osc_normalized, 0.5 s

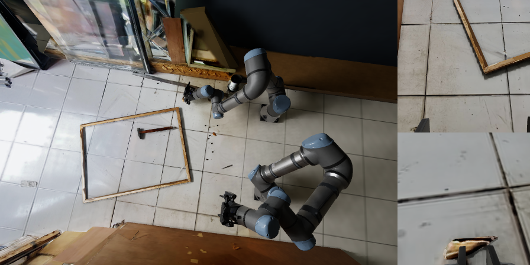R 695 -335 15, 58 -8 -81, -13 -99 0, 22. L 372 372 426, 46 0 -89, 0 -100 0, 87. Camera 505 205 1368, 3 -20 -98, -99 -14 0

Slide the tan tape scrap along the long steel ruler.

[0.180, -0.024, 0.001, -0.004, -0.002, 0.001, 0.49, 0.000, 0.000, 0.000, 0.000, 0.000, 0.000, -0.99]
